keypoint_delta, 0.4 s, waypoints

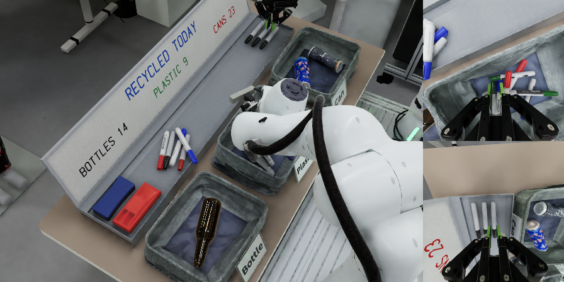R 220 1097 1342, 0 100 1, 86 0 -52, 17. L 126 1140 866, -24 93 27, 75 0 66, 21. Camera 1199, 1 80 60, 100 -1 0

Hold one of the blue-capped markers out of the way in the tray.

R500500500496500502504500498 L445404495520506487507504488
